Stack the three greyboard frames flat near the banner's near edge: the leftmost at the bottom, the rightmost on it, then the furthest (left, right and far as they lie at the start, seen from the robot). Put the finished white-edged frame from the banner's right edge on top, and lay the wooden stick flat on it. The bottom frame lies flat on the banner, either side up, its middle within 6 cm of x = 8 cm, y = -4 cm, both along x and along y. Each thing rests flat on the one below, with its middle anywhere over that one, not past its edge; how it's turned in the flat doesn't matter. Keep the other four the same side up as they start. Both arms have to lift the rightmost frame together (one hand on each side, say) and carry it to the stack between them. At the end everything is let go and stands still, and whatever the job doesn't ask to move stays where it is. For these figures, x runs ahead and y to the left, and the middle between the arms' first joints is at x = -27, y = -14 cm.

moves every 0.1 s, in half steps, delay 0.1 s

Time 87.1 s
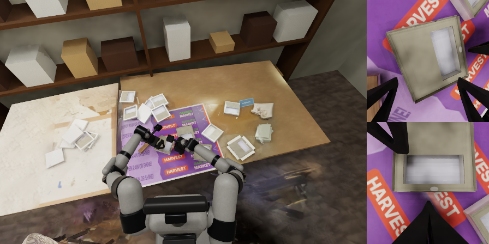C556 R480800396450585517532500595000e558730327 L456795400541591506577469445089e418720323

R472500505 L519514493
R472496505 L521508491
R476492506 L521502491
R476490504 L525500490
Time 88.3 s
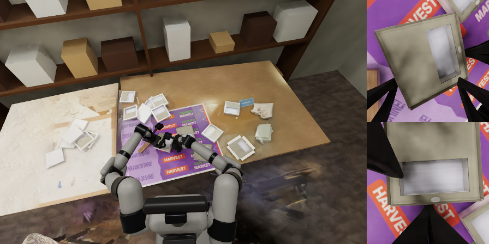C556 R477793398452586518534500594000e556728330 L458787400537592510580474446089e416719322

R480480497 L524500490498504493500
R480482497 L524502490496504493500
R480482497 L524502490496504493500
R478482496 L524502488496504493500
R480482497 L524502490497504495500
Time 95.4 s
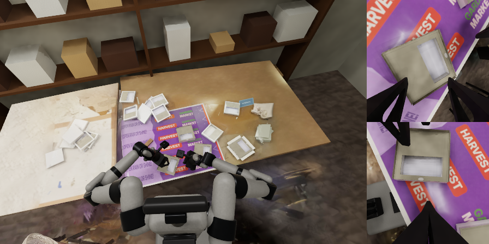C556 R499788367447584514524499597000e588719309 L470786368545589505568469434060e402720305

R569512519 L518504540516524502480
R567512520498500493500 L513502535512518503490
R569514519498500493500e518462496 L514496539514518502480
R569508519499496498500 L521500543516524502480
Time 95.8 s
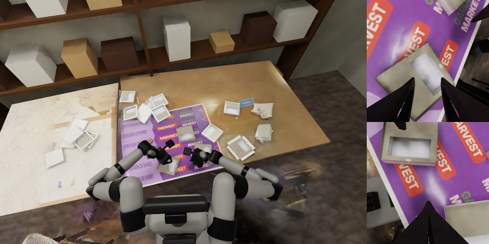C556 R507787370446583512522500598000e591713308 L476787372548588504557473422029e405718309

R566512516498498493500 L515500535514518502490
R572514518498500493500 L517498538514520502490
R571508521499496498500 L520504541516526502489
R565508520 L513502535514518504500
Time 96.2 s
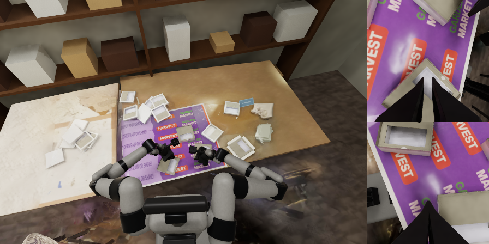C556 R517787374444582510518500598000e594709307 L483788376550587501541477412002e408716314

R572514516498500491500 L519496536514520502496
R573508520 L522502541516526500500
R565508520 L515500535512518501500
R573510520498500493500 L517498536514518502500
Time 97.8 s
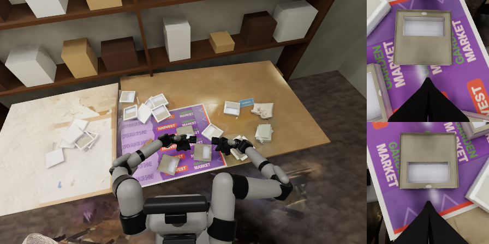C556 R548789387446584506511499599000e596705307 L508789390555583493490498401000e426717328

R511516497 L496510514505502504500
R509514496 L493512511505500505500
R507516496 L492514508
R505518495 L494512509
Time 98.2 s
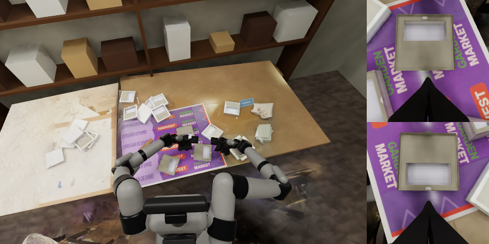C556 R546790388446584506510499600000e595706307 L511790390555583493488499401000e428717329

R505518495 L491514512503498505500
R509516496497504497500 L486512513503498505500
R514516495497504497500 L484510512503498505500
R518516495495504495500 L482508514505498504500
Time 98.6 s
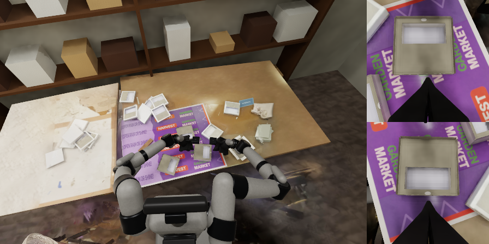C556 R545790388445583506509499600000e595707308 L512791390555583492488499401000e429718329

R519514493495504495500 L482508514505498504500
R516512494 L482508514505498505500
R516510496 L482504514505498505500
R513508497 L485504510
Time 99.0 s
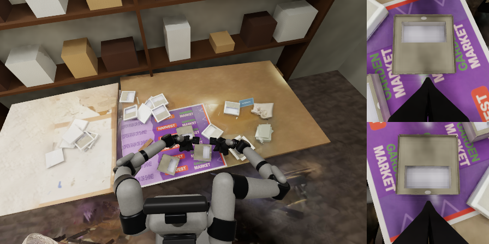C556 R546791388446584506510499599000e595707308 L511792390554584493488499401000e430718329

R509506496 L492502508
R505504497 L492502506
R503504497 L495502505
R503504497 L495500503
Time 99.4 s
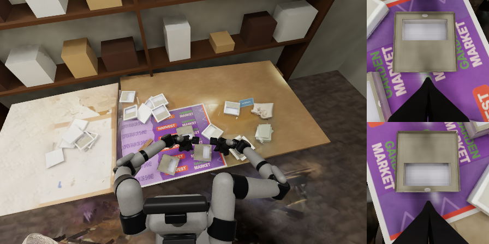C556 R546791388447584506511500599000e595707308 L511792390553584493489499401000e430718329

hold
hold
hold
hold
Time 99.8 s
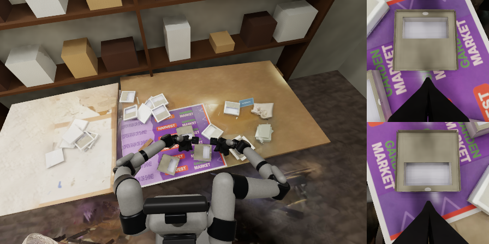C556 R547792388447585506511500599000e594707308 L510792390553585494489500401000e429718329

R502510501 L499506502
R499518502 L497514503
R496526501 L498528501
R484528504 L502534501
R484526504 L512532495
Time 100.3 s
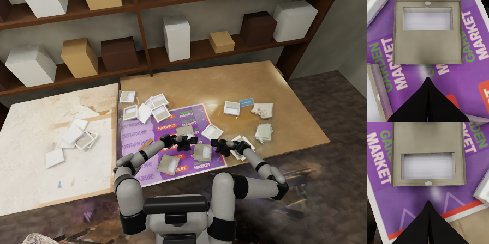C556 R548797387449586505512501599000e594710308 L508797392552586494489500401000e430719329

R481524503 L516526496
R473512507503498503500 L526516497
R466502509505498504500 L532508496
R464496511 L537500494
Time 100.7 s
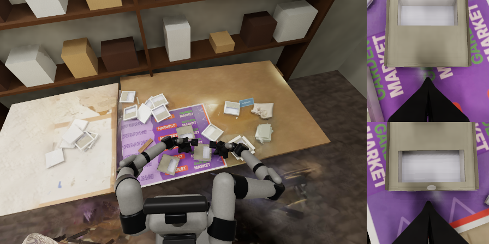C556 R546801387448585505511501599000e592713309 L510800391552585494489500401000e433721329

R466494511 L533498494
R469492508 L524498494
R471490509 L518498495
R473482507 L516490494
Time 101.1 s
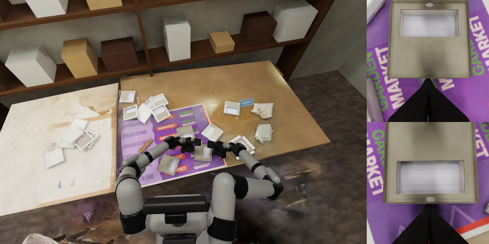C556 R544802387449586505512501599000e591714309 L513800392552585495490500401000e435722330

R473474507503498505500 L516480494
R476458506503498505500 L516464494
R479444509503498505500 L519450493
R480442511505498505500 L519450491498504493500
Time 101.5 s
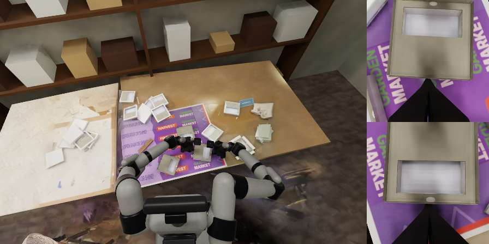C556 R543797387449586505512502599000e592712309 L513795392551586496491501400000e434720330

R481450509505498505500 L520458489497504495500
R480468505503496505500 L516476486497504497500
R480480505503496505500 L519488484497504497500
R480486505 L517494484495504496500
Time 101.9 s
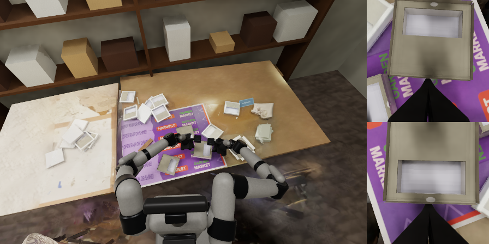C556 R543793388449586505512501599000e594708308 L513791393551586497491502400000e432718331

R480486505 L517496484495504495500
R480486505 L517496484495504495500
R480486505 L518494486495504496500
R482488505 L517492490
R482490504 L517494490
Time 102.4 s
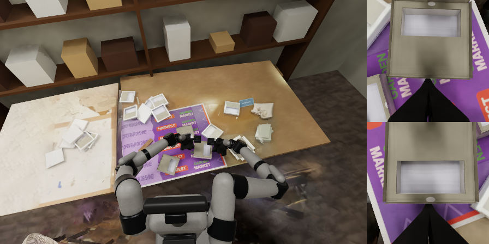C556 R543792388449586506512501599000e594708308 L513791392551586495490500400000e432718331

R483492502 L517496492
R483492502 L517496492
R483492502 L515496492
R483492502 L515496492
R483492502 L515496492
R483492502 L517496492
R483492502 L515496492
R483492502 L515496492
R483492502 L517496492
R483492502 L515496492
R468492495501500504500 L501496488
R453492491 L486494484499504496500
R429492481501502504500 L463494477501508498500
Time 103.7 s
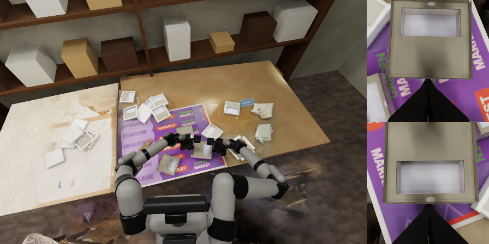C556 R541792387449586505513501599000e594708308 L510790391552586495490500400000e429717330

R415492477503504505500 L449494474501510498500
R430492483 L463496477499508498500
R431492485503502505500 L465496478499506496500
R426494482501506502500 L460494472499508496500
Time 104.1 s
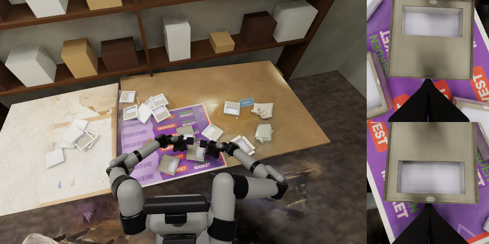C556 R531792383450586508516501599000e593709309 L500790388551586494487501401000e421714326

R419494478 L452498472499508498500
R415492479503502505500 L447500473499508498500
R416494481503506505500 L450498470499510496500
R420494480503504505500 L454500471499510498500
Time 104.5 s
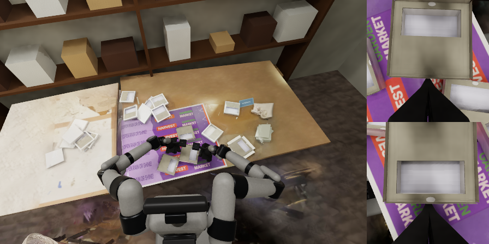C556 R518792378450586509520501598000e591713310 L488790385551585492483501401000e414711322

R420494480503504505500 L454502471499508498500
R417496477503504505500 L453500468499510498500
R419498478501504504500 L455502469497508497500
R418498475501504504500 L455504469497508497500
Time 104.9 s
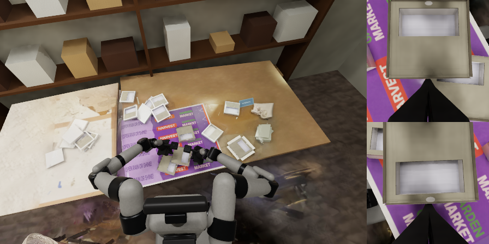C556 R505792374451586512524501597000e586718312 L475791381550586490479500402000e407707317

R419496478503504505500 L454502471499508496500
R421494478503504505500 L456502471499508496500
R432496482503502505500 L466504474499506496500
R444498487503502505500 L477506477497506495500
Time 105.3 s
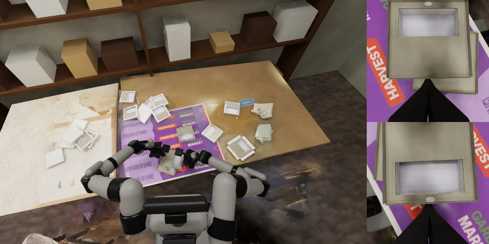C556 R494793369451586513527500596000e581725313 L464791377550586488476501403000e403704313

R451498491 L484506481497506495500
R456498494 L490506483499506496500
R466496497503502503500 L500506485
R471500498 L506510487
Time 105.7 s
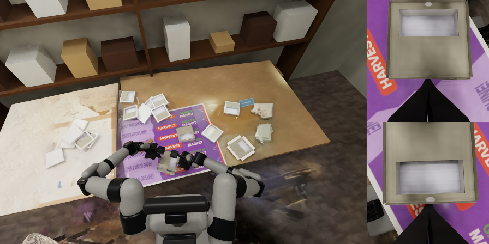C556 R488794367451586514528501596000e577728314 L458792375550586487474501403000e401703311

R475502499 L509512488
R475500499 L508512488
R475500501 L508510488
R474498503 L509510490
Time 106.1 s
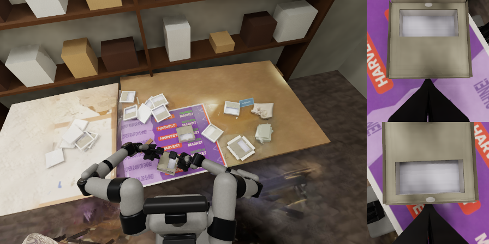C556 R486796366451586514529501596000e576730314 L457793375550586487474500404000e401704310

R480500505 L513512491
R482502504 L517512492
R484500506 L519512493
R484498506505500505500 L518508495
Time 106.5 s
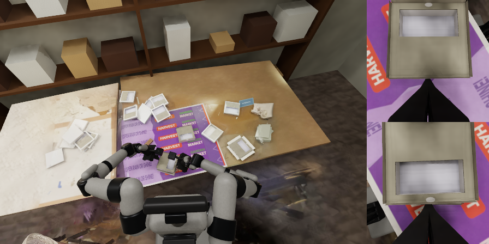C556 R486797365451586513529502596000e575731314 L456795374550586486474500404000e401704310

R485494508505500505500 L518504495
R485494508505500505500 L520504495
R486494506 L520504495
R486494506 L520504495
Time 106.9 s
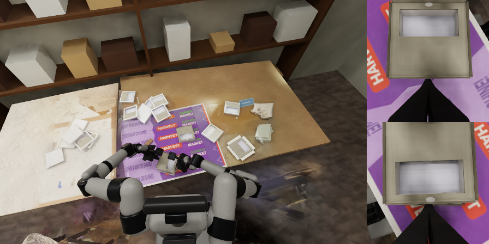C556 R485797365451586514529501596000e575731313 L456795374550586487474500404000e401705310

R488494507 L521504493
R486494506 L521504493
R486494506 L521504493
R486494506 L521504493
R486494506 L521504493
R486494506 L521504493
R488494507 L521504493
R488494507 L521504493
R490494506 L518504495
R493494504 L514504495
R499494502 L509504498
R504494499 L502504499
R513492499 L493500502
R521492499 L482498504
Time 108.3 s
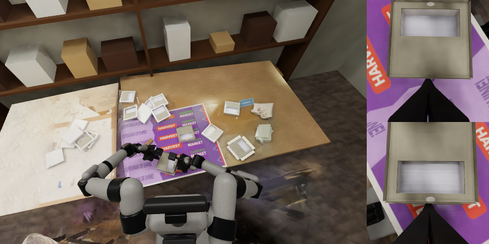C556 R485796364449585514527501596000e577730312 L456795374551585486472501404000e401705310

R531478500 L474480505
R538468498 L467464508
R546464515504500493500 L468454518499496504500
R556472532507498489500 L473450532500492506500
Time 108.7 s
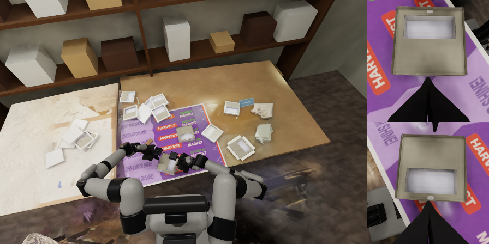C556 R487788363445583514526501597000e581726312 L455789374553583483471500404000e400703310

R561486558511494491500 L493470540503486505500
R559500566512490493500 L503492542503482505500
R559512564511492491500 L505502541501482504500
R561516566513492489500 L516504542501482502500
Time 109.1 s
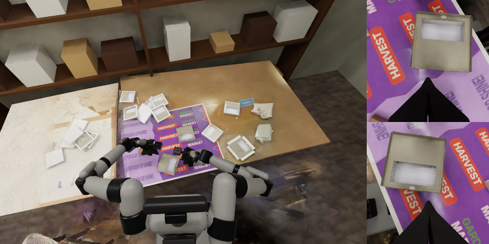C556 R495785373446583515518494598000e584720313 L458785380553584487478499402000e401702312

R556514569515488492500 L510508548501480502500
R559514572513490491500 L510508548503480503500
R563514573513492489500 L512506549503480503500
R559514572515490492500 L512508547501480502500
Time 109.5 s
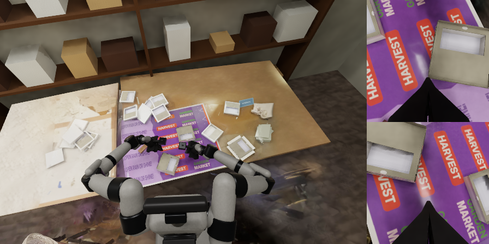C556 R502786385446582518508484598000e585716316 L464786387554584493488499401000e405705316

R554512569512490493500 L510508548501480502500
R552512568512490493500 L512508547501480502500
R551510570514488494500 L512508547501480502500
R552512568514488494500 L510508546503480503500
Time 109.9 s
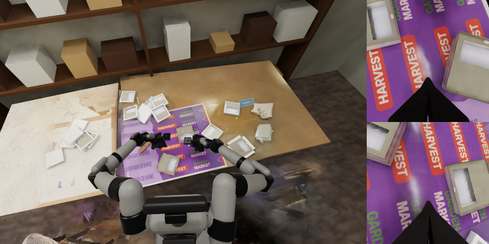C556 R509787398445581520498475597000e583716318 L470787395555584498499499400000e410708320

R552512568512490493500 L510508548503480505500
R550512568512490493500 L510510548501480504500
R549510565512490493500 L510508546501480504500
R546512560512490493500 L511510544503480505500
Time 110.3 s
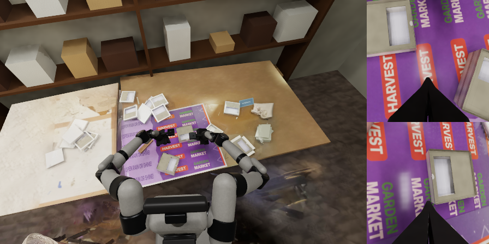C556 R516788411445581522488466593000e579718322 L476788403555584504510498401000e415711324

R540514552510490494500 L507512541503482505500
R534514544508494494500 L500512537503486505500
R526512532505496495500 L492510529503488505500
R516512519 L492514523501490504500
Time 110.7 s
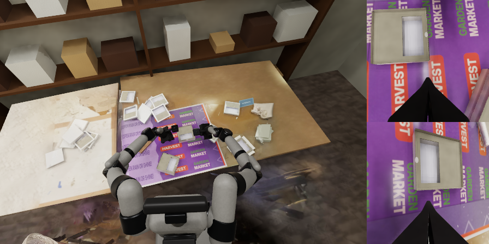C556 R520789419444580524481460590000e573719326 L481788408555583508517499401000e421714327

R511516511501500496500 L492516521501492504500
R508518508 L493518517500492506500
R511516507 L492516514500494506500
R512514508501502496500 L488514513502494507500
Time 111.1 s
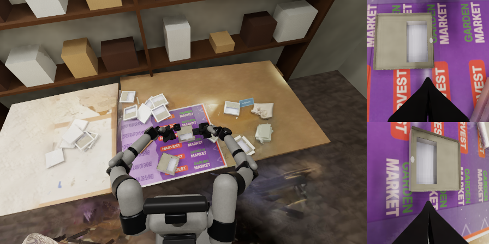C556 R519790421444580523480460589000e570720328 L484790411554583509519498402000e424715329

R517512507 L480512511503494505500
R517512505 L480514511503494505500
R514512502 L481516509501494504500
R512514501499504496500 L485516510500494506500
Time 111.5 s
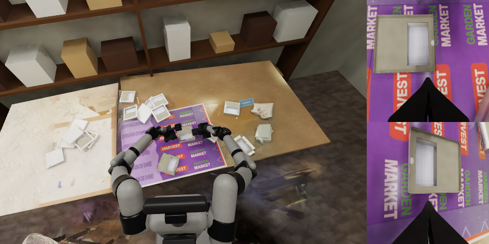C556 R518790421444579523479459589000e569720329 L485790411554583510520499402000e426715329

R511518499499504496500 L485514510500494506500
R512516501499504496500 L483512510503496505500
R516516502499504496500 L477510508503496505500
R518514503499504496500 L473512509502494507500
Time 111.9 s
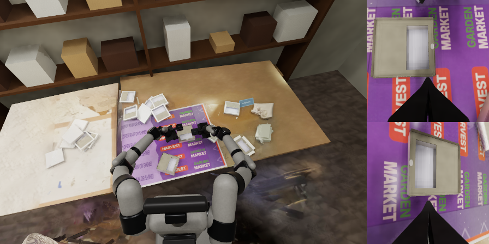C556 R517790421444579523478459589000e569721329 L487791411554583510520499402000e427716330

R520514501499506496500 L473510509502494507500
R523516500499506496500 L473510509500496506500
R522516502499506496500 L473510507501496504500
R516510500 L480506505
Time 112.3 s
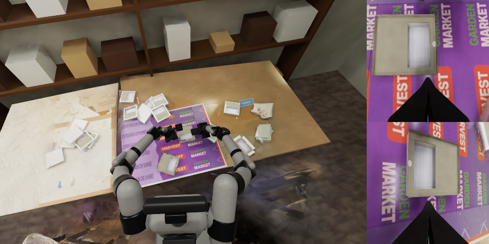C556 R517791421444580524479459589000e569721329 L485792412553584511521499402000e427716330

R512506501 L491502502
R508504500 L493502502
R504502499 L493502502
L496500501
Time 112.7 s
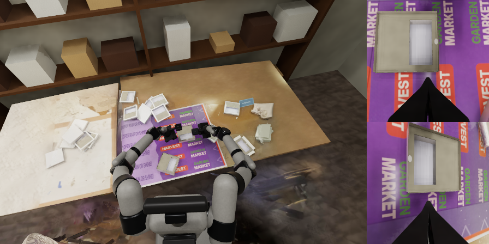C556 R519791422445580524480459589000e569721329 L484792412553584511521500402000e427716330

L496502501
hold
hold
hold
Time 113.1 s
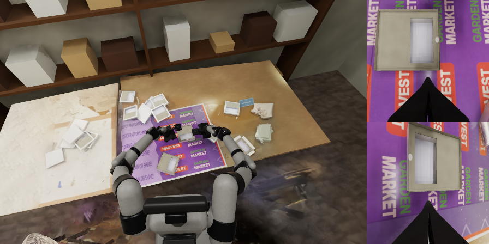C556 R519791422446580524480459589000e569721329 L484792412553584511521500402000e427716330

R500510500 L500508500
R500518500 L498514501
R498528499 L496526499
R489528501 L504530499
R485524502 L511530499
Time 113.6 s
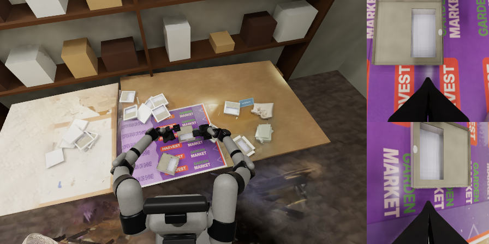C556 R521797421447581524480460589000e567722329 L481797413552585512522500402000e428717330

R483522502 L515526500
R473512499 L524514502
R468504497 L532506505
R466498497 L535498508
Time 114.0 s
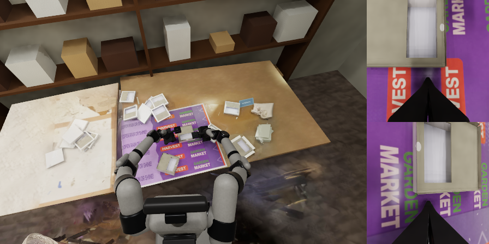C556 R518801421447581524480460589000e564724330 L484801413552585511522500402000e431719330

R464496496 L533496507
R470494496 L526494505
R474492497 L524490504
R476484498 L524480502
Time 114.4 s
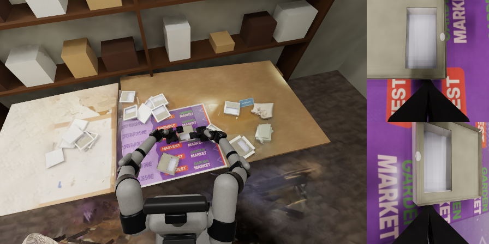C556 R516801421448582525480460590000e564724329 L486801414551585511523499403000e433720331

R476476498 L524474502
R476460498501496504500 L522456504
R478448498501494502500 L524442502
R480450497499494502500 L524442502
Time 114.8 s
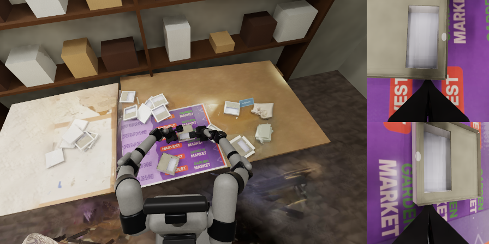C556 R516797420448582526481460590000e567723328 L485797414550586512524499403000e432718331

R480452499499496504500 L527448501501504496500
R478470496499496504500 L526468497
R478484496499494504500 L524482496501504496500
R479490494499494504500 L524488494499504496500
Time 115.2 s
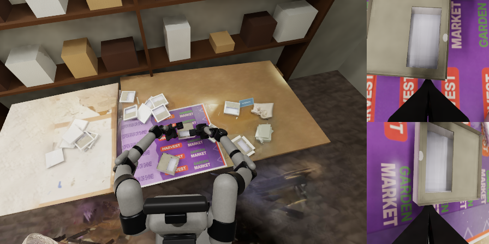C556 R516793421448582526481460590000e570721328 L486792415550586513524501403000e430716331

R478490496499494504500 L524488494499504496500
R476490496501494504500 L524490496499504496500
R476490496501494504500 L524490496499504496500
R478490498501496504500 L521488498
R478490498501496504500 L522490496
R478490496501496504500 L522490496
R478490496501496504500 L522492496
R478490496 L522492496
R478492498 L521492498
R480492499 L519492497
R480492497 L519492497
R480492497 L519492497
R478492498 L519492497
R480492499 L519492497
R471488484501494504500 L514488481
R465486470501494504500 L507486467501502496500
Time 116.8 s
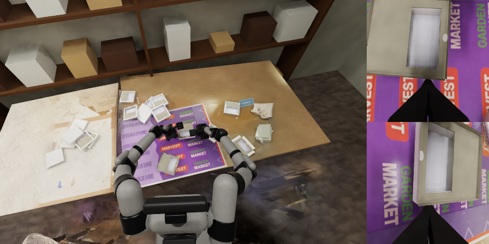C556 R516792420448582525480460590000e571720327 L486791414550586512524500403000e427715330

R455482451501492502500 L495482449501500496500
R450480439501492504500 L490480439501498496500
R456488447498494506500 L496488447
R457490445498494506500 L496490447499498496500
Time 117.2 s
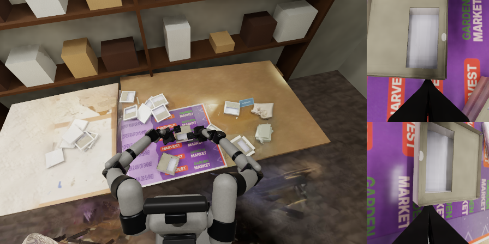C556 R511789411448582523477460589000e576718324 L481788404549586514526500403000e417713324

R453486437501494504500 L494486438
R451488435501492504500 L491486435501498496500
R450494432498492506500 L489492435
R451494431498492506500 L489492433501498496500
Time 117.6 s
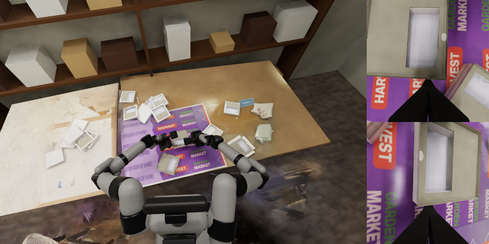C556 R506787401448582522475460588000e581717320 L476786393549586516529501404000e408710317

R450494432498492506500 L489494435
R450498432498492506500 L489496435499498496500
R449498430501494504500 L489498435
R451498431501494504500 L490498437502498494500
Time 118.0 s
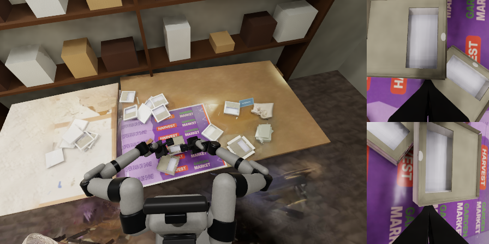C556 R500787389447582521472460587000e583716317 L470787380548586516532500405000e400706308

R452498431500492506500 L491498435502498494500
R451498431500492506500 L491496435502498494500
R452498431499492504500 L490496437
R456500440499492504500 L496498447502500494500
